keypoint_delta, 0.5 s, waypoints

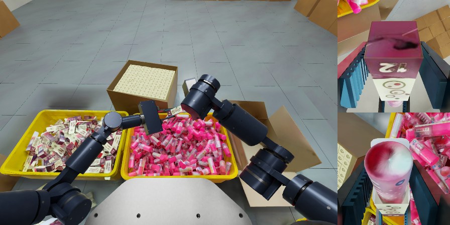R 96 548 467, -7 88 48, 28 47 -84, 28. L 15 608 470, 85 28 44, -29 -44 85, 35. Base. Camera 989, 0 79 62, 100 0 0

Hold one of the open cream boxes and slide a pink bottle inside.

R498502500491485524507513476 L500500500502503495498497505 B500500500
